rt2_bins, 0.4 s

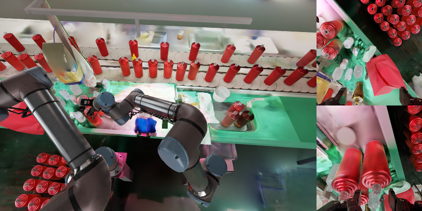R 292 453 245, 25 59 -77, -92 39 0, 49. L 159 670 519, 30 36 -88, -76 64 0, 87. Camera -171 6 1061, 54 2 -84, 6 -100 1

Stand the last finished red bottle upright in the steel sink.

0 128 129 128 128 128 128 113 128 128 128 128 128 128 0
